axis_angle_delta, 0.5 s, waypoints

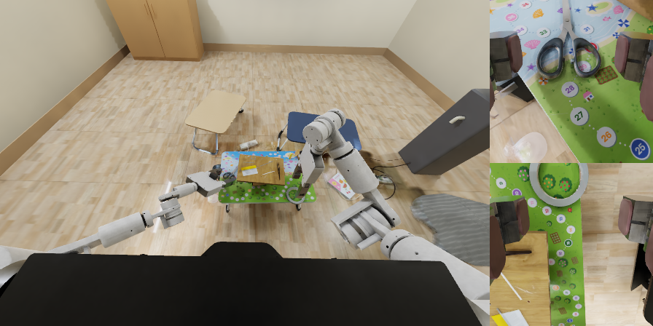R 500 -289 175, 0 0 -100, -100 7 0, 101. L 636 106 46, 63 -45 -63, -59 -80 -2, 102. Base. Camera 65 -3 962, 59 0 -80, 2 -100 2

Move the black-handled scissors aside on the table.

left position: 1.9 -1.4 -2.4; rotation: 0.36 -0.39 -0.85 0.7
base: 0.0 0.0 0.0
